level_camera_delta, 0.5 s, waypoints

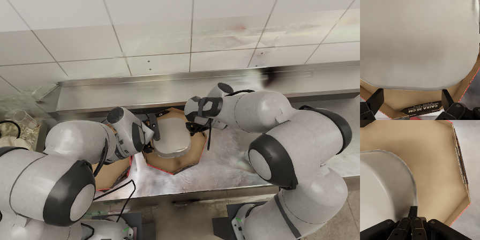R 54 1029 401, -33 93 -17, 93 35 9, 0. L -155 1028 361, 24 97 6, 21 1 -98, 88. Camera 1213, -1 91 42, 100 1 0

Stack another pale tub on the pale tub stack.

R530470475494498502499 L599480496500505498500
